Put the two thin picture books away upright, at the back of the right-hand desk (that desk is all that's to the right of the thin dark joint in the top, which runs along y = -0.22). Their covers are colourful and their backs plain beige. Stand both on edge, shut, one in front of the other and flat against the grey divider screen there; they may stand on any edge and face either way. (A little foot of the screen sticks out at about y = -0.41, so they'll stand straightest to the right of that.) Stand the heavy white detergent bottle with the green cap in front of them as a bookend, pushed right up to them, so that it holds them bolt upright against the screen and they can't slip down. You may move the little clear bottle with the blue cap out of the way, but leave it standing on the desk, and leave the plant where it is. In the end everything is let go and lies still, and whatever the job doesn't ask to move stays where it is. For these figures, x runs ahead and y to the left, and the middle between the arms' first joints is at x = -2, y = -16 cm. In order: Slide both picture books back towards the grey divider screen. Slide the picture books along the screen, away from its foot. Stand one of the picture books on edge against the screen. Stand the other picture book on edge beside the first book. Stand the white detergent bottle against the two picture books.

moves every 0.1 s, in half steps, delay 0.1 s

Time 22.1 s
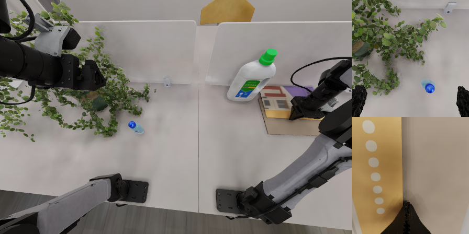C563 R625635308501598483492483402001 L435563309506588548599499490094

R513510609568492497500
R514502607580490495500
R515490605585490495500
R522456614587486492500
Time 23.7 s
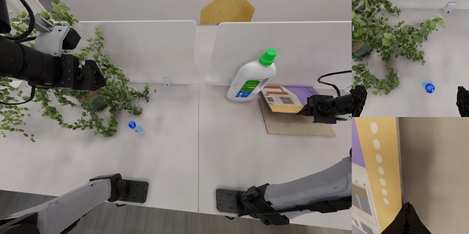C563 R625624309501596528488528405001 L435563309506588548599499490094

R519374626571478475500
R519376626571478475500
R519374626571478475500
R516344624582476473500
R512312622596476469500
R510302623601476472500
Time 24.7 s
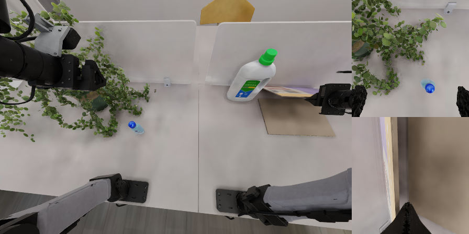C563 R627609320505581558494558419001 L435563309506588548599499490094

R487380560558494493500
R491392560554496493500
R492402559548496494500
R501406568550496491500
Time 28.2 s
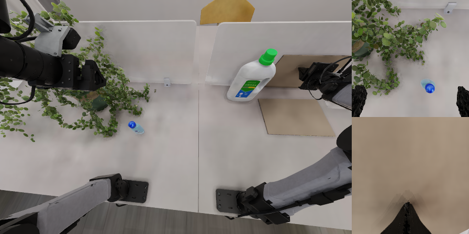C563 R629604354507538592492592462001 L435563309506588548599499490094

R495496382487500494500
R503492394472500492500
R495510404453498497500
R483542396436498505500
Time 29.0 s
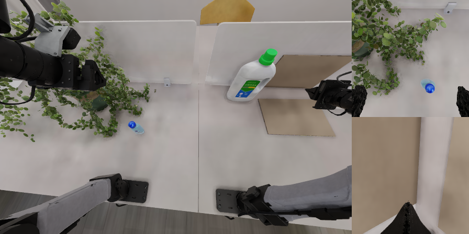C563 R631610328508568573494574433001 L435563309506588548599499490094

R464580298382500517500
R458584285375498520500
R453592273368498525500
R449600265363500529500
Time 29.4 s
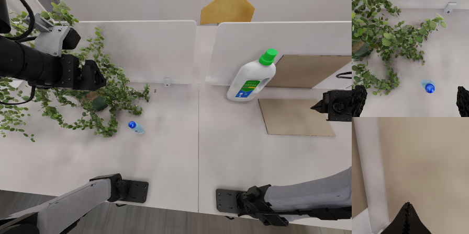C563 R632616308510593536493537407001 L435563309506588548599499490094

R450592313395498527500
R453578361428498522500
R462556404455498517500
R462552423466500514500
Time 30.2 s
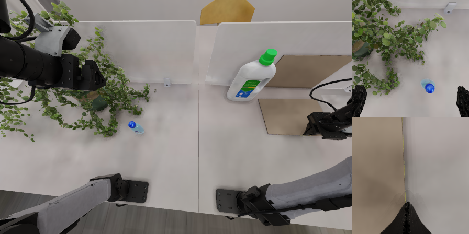C563 R630633289505600494492494401001 L435563309506588548599499490094

R468536445477500514500
R466532444477500514500
R466528444477500514500
R464526443476500516500
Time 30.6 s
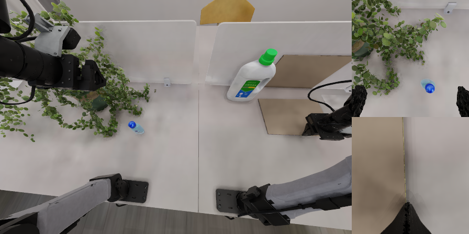C563 R631634289505600494492495400001 L435563309506588548599499490094

R463526442476500516500
R463526442476500516500
R464522448479502515500
R471512459484502514500
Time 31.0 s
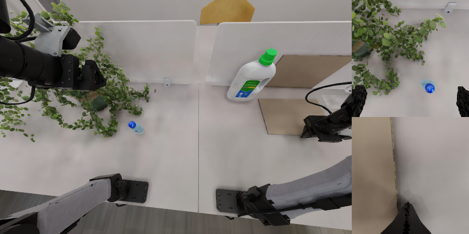C563 R630636287504600491492491401001 L435563309506588548599499490094

R474508466486502512500
R474508466486502512500
R477514495490500513500
R479518527494500513500
R483522555500500512500
R484522553504500509500
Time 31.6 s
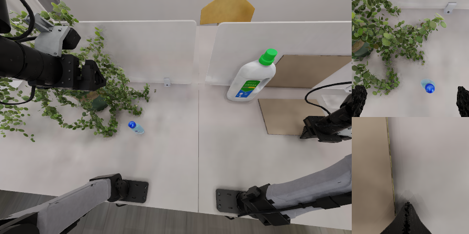C563 R629636287502599488492488401001 L435563309506588548599499490094

R484524565506502509500
R486522573506502509500
R487522590509502508500
R485520601510502506500
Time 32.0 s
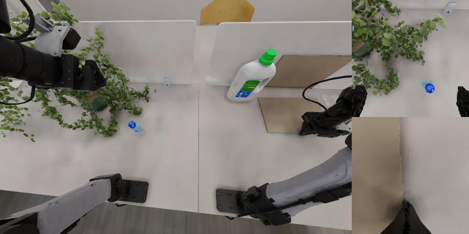C563 R630636291501599485494485401001 L435563309506588548599499490094

R484524600512504507500
R483526597511506509500
R482526592510506511500
R480530586510506511500
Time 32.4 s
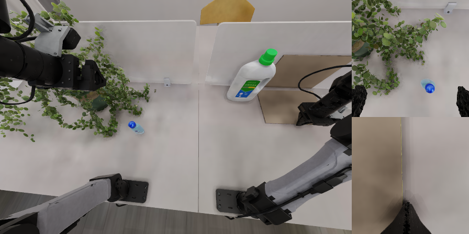C563 R632636302503599485494486401001 L435563309506588548599499490094

R474526580510506511500
R479526585515504509500
R474522573519502507500
R479518576525500506500
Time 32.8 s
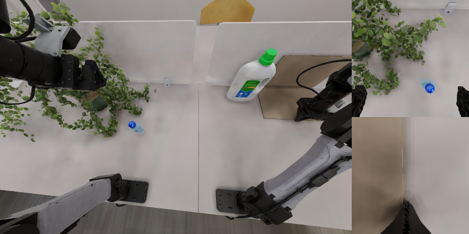C563 R632636307502599483493483402001 L435563309506588548599499490094

R481518582527500505500
R482518587530498504500
R483516593533498504500
R485516598536498503500
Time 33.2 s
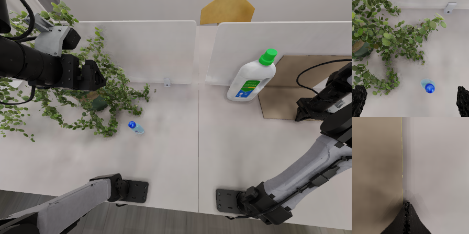C563 R632636307502599483492483402001 L435563309506588548599499490094

R485514601537498501500
R485514601537498501500
R485516601537498501500
R485514601537498501500
R485514601537496501500
R500500500500500500500
hold
R498502503
R498502508
R498502508
R498502508
R498502508
R497502510
R497502510
R498502508
R498502508
R498502508
R499518539514500504500
R501534571525500508500
R506526590546496505500
R510516611566494500500
R511506609578492496500
R513496606581490493500
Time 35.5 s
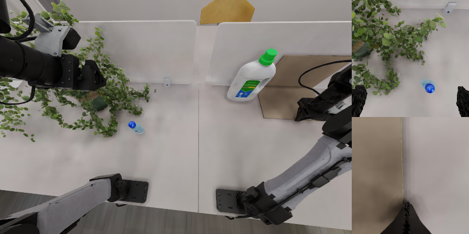C563 R632636307500600490491491401001 L435563309506588548599499490094

R520460617584488488500
R527424629587486485500
R527402629579486482500
R528380632574488482500
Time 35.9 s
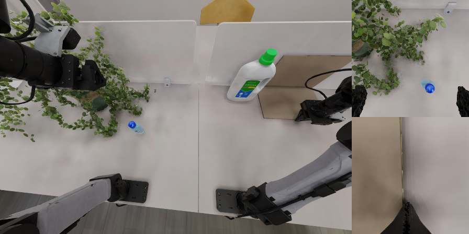C563 R632636307500600505491505401001 L435563309506588548599499490094

R527360633581486479500
R525338637589484477500
R519318638602482475500
R516306639610480473500
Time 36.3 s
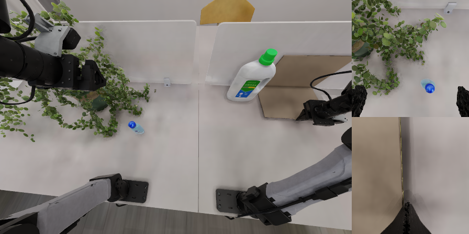C563 R632633307499599513490513401001 L435563309506588548599499490094

R517328637598478473500
R517356634583478475500
R516384627570478477500
R516398624565480478500
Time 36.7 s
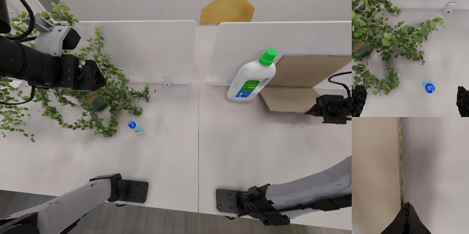C563 R632623309501595530490530405001 L435563309506588548599499490094

R517400623563480477500
R517400623563480477500
R517400623563480477500
R517400623563480477500
R511380617572480478500
R505362611581480479500
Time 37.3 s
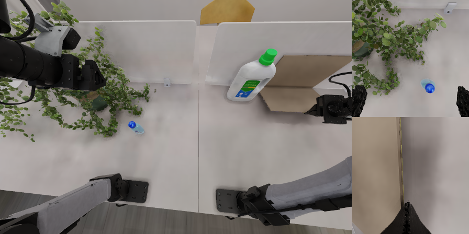C563 R632623309501595531490531405001 L435563309506588548599499490094

R501348613587482480500
R497340613586482482500
R495348612582484484500
R492364605577486488500
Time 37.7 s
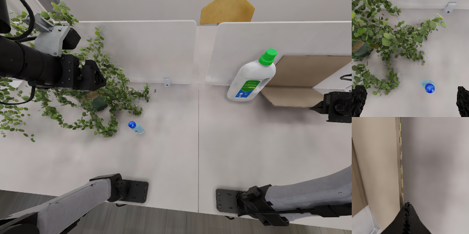C563 R633614313503588548492548413001 L435563309506588548599499490094

R490386597570490493500
R485400575558494498500
R487410567549498500500
R490416566546500498500
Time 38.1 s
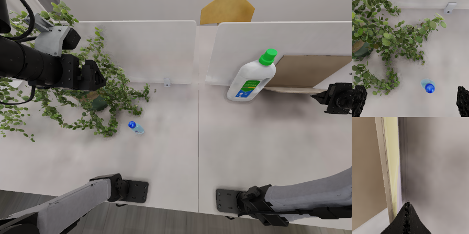C563 R633609323502574567492567426001 L435563309506588548599499490094

R498420573547500496500
R504424578549500492500
R513420587552498487500
R518422593554498484500
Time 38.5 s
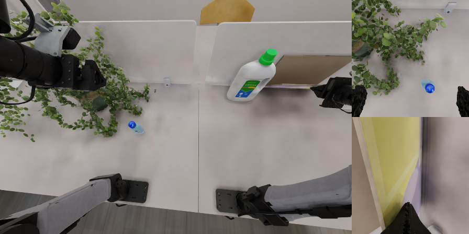C563 R633605331505563577490577438001 L435563309506588548599499490094

R516442594552498487500
R510464588547496491500
R504468575539496493500
R503460565536494494500
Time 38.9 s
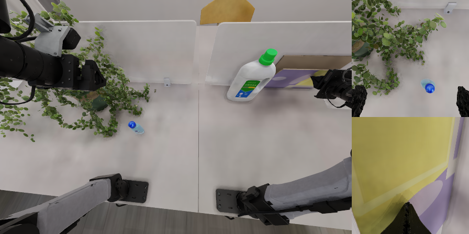C563 R636603343508548587492588453001 L435563309506588548599499490094

R500450554530494493500
R499448548523494493500
R497448543519494493500
R500446542516494493500
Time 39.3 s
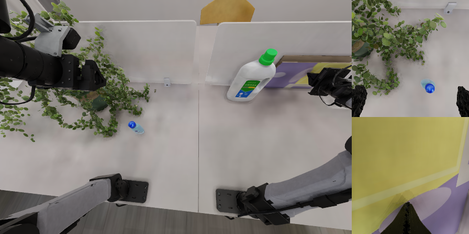C563 R636604348508541591492591459001 L435563309506588548599499490094

R503444542515496490500
R504446540514496492500
R504452533514498492500
R503456525511498493500
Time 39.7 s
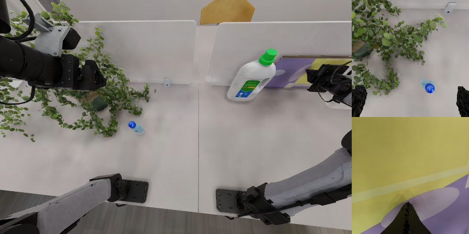C563 R636603352507540592493592461001 L435563309506588548599499490094

R505458519511498493500
R506456518511498493500
R505456519511498493500
R506456518511498493500
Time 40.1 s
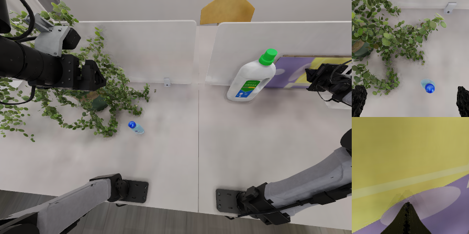C563 R636603353507539592492592461001 L435563309506588548599499490094

R504462516511498493500
R503468514509498494500
R503468514509498494500
R502472508509498494540
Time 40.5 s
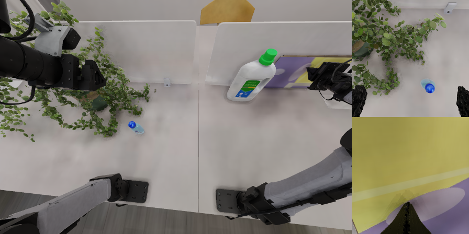C563 R636602353507539592492592462001 L435563309506588548599499490094

R502478501510498492540
R502462497516498486540
R502444492520498479540
R498424454521498477540
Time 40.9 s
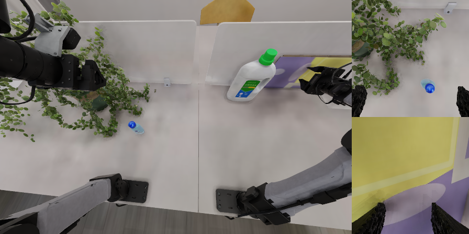C563 R635608350504545589486589456059 L435563309506588548599499490094

R496396422524498475525
R451348426509500459510
R407328437490504447500
R371340447469506439500
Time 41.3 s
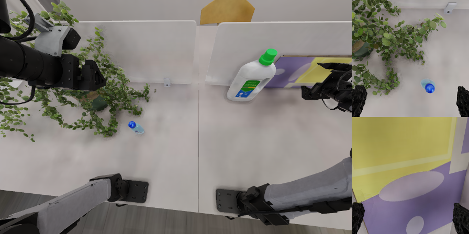C563 R633597342510540591494592461093 L435563309506588548599499490094

R345382443449508441500
R362440427436518447500
R392470416428526449500
R415474413429530447500
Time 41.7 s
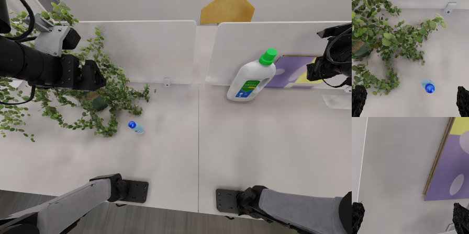C563 R606570342521544587524584452093 L435563309506588548599499490094

R424466409431530444500
R432468412433530441500
R437472415433530436500
R442494434431532432500
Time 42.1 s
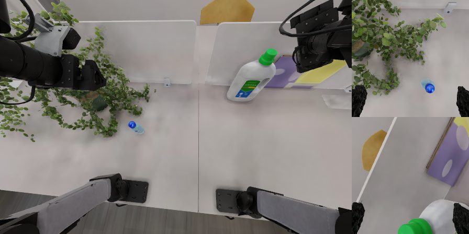C563 R586560338539555573539562432093 L435563309506588548599499490094

R445524460424534428500
R443568489421536422500
R441586504423534416500
R477562479440528433500
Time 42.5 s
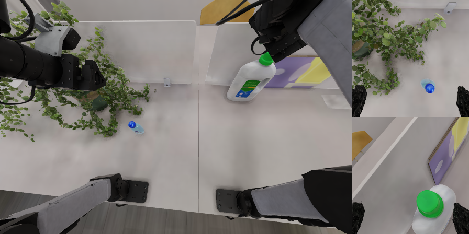C563 R568561344561556556548529417093 L435563309506588548599499490094

R517522457461524453500
R547484438479520469500
R550464444490516478500
R541474452490512482500
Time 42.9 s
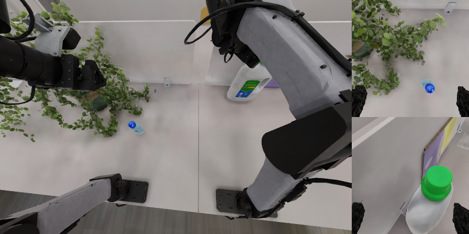C563 R562569346574552543547507412093 L435563309506588548599499490094

R537478455489510484500
R530482458488508488500
R522484464491506492500
R511490474491502495500
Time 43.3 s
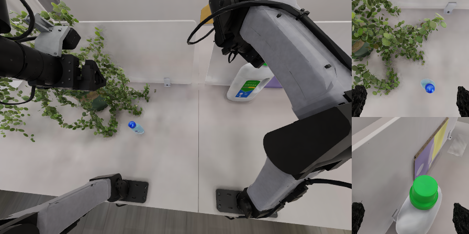C563 R566567343579548539543503410093 L435563309506588548599499490094

R504498486494500499500
R500506496
R498510499
R499510502
